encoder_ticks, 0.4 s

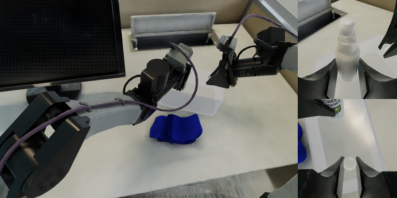R joints -14 109 78 -34 -51 -59, 432 -301 118, 44 69 -57, 84 -54 -1, 21. L joints -49 141 99 41 -1 0, 461 -204 143, 68 -74 -2, -74 -68 0, 36. Camera 58 -6 576, 55 -11 -83, -12 -99 6
1887,3289,2940,1657,1465,1382,21,1495,3649,3174,2510,2038,2047,36

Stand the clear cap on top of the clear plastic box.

1887,3289,2940,1657,1464,1381,42,1496,3649,3174,2504,2038,2043,68
